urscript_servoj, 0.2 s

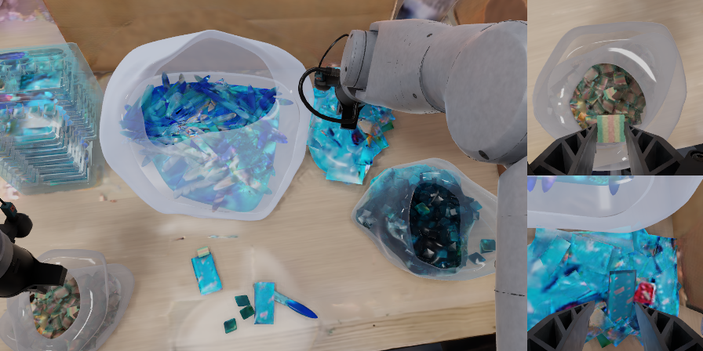R joints 19 -78 -81 -66 91 11 16, 606 -248 144, 45 -6 -89, 85 -29 45, 30. L joints -46 -24 72 -118 -136 48 35, 306 296 161, 1 0 -100, -22 -98 0, 20. Camera 97 -15 843, 46 -7 -88, -14 -99 0
servoj([0.3338, -1.3651, -1.4145, -1.1537, 1.5881, 0.1987, 0.2708]) # right
rq_move(163) # right
servoj([-0.7969, -0.4274, 1.2516, -2.0564, -2.3781, 0.8427, 0.6036]) # left
rq_move(195) # left

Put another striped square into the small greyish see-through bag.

rq_move(165) # right
servoj([-0.6692, -0.4647, 1.2209, -2.0155, -2.3111, 0.7662, 0.5417]) # left
rq_move(213) # left
